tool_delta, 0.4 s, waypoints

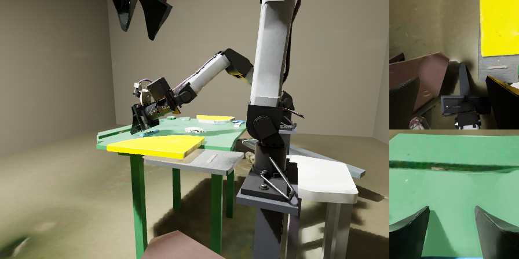R -233 179 904, -84 39 38, 41 -1 91, 59. L -120 -117 517, -45 87 19, 41 2 91, 87. Camera 199, 0 20 98, 100 0 0

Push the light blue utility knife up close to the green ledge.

R522502425497504505499 L500500500
